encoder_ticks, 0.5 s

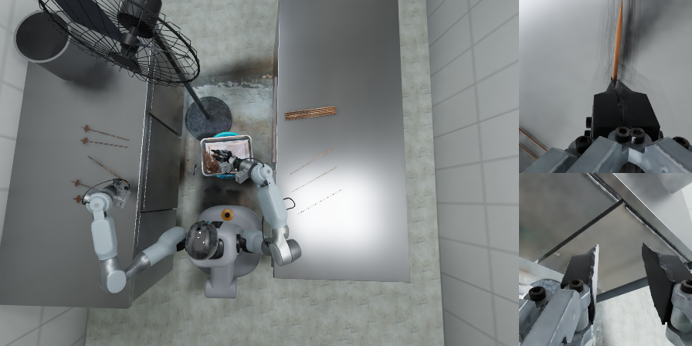R joints -60 -60 48 98 100 24 -44, 463 -8 955, 38 85 -36, 69 0 72, 29. L joints 26 55 -11 -102 -29 -33 70, 325 530 816, 44 24 -87, -82 50 -27, 1. Camera 238 -254 2109, 11 1 -99, 3 -100 0
1361,1361,2600,3166,3185,2320,1546,29,2344,2677,1922,885,1723,1675,2842,1

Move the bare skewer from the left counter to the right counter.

1361,1361,2600,3166,3185,2320,1546,30,2268,2766,1903,770,1641,1719,2860,0
